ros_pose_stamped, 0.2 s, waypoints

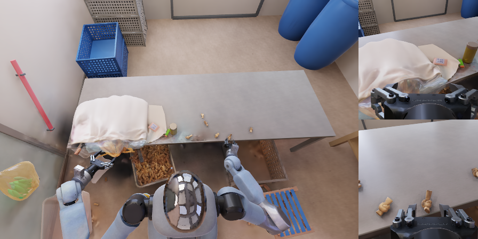R 438 -394 33, 75 -25 -62, -31 -95 1, 47. L 307 445 242, 76 -32 -56, -40 -92 -1, 103. Camera 9 14 1273, 45 -2 -89, -4 -100 0
right_pose: {position: {x: 0.4380, y: -0.3942, z: 0.0326}, orientation: {x: 0.888, y: -0.140, z: 0.432, w: 0.072}}
right_gripper: {position: 0.0471}
left_pose: {position: {x: 0.3068, y: 0.4449, z: 0.2425}, orientation: {x: 0.865, y: -0.182, z: 0.458, w: 0.090}}
left_gripper: {position: 0.1034}

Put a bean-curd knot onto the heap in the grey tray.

right_pose: {position: {x: 0.4420, y: -0.3942, z: 0.0276}, orientation: {x: 0.888, y: -0.140, z: 0.433, w: 0.070}}
right_gripper: {position: 0.0459}
